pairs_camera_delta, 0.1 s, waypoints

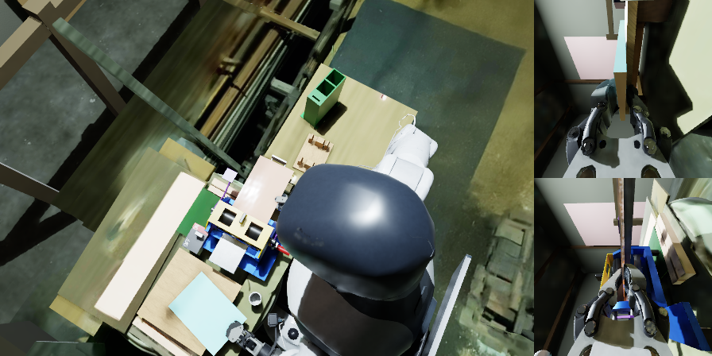R 35 74 1237, -96 -28 9, 0 30 95, 2. L -114 488 1173, -81 -56 18, 0 30 95, 13. Camera 1337, 0 -31 -95

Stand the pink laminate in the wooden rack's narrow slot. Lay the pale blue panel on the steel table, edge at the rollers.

R: position x=+0 y=+0 z=+0 rotation rx=+0.1 ry=-0.1 rz=+0.0 grip=-2 | L: position x=+1 y=+0 z=+0 rotation rx=-0.6 ry=+0.5 rz=+0.0 grip=-13
